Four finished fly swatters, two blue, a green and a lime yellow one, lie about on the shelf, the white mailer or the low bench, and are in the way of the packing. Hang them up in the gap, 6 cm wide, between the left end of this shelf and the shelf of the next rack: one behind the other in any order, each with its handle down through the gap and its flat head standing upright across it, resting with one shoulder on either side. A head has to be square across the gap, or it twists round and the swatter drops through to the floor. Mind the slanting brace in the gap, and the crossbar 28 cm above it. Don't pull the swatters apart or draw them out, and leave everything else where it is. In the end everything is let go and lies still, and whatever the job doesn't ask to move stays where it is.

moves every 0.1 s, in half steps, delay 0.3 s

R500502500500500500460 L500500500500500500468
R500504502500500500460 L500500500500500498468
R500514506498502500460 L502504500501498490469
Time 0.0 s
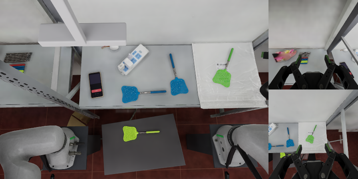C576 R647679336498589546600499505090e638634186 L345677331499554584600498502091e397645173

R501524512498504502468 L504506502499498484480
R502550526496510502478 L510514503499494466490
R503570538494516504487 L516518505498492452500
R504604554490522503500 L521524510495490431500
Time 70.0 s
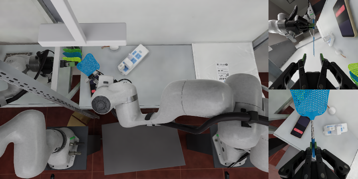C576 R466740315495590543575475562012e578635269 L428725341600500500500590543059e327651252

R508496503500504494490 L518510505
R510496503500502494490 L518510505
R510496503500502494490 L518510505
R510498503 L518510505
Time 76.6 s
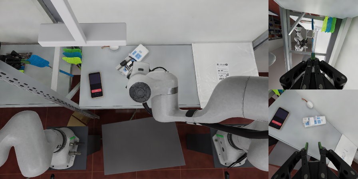C576 R507719323500590544575471559045e609612260 L364723343599509504495509599003e321669233

R500494504500498506500 L625550518504504546498
R500494504500498506500 L621558516500504552498
R500494506500498506500 L607570517497504558498
R498492506500498506500 L595576518495504560498
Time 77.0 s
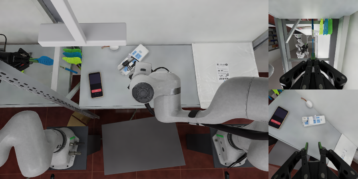C576 R508719322500590544575471559045e611611260 L378728347597523504496499600003e321667234

R498492506500498506500 L575582520493504558498
R498492506500498506500 L559584521494504556498
R498492506500498506500 L537580517494502548498
R498492506500498506500 L519578514493502540498
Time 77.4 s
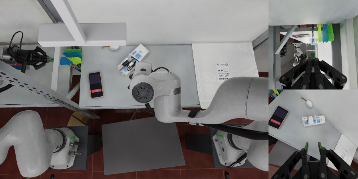C576 R508719322500590544575471559045e611611260 L396739352588548504497498600003e324658241

R500494504 L501568508494500528498
R502496502 L492560505494500520498
L488548505497500514498
L488538505497500510498
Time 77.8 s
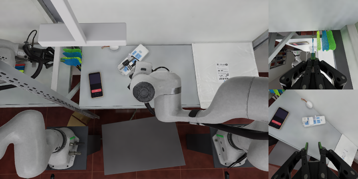C576 R508719323498590544576472559045e611611260 L401748354580560502498499600003e326652250

L490526505497500508498
L489518507499500508498
L491514507500502506498
L491512507500502506498
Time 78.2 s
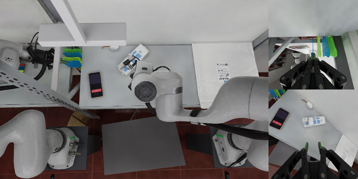C576 R508718323498590544576473559045e612611259 L401752354578562502498500600003e327651252

L491512507500502506498
L491510507500502506498
L493510507500502506498
L493510507500502506498
L493510507500502506498
L491510509500502506498
L491510509500502506498
L493508507500502506498
L494508505
L494508505
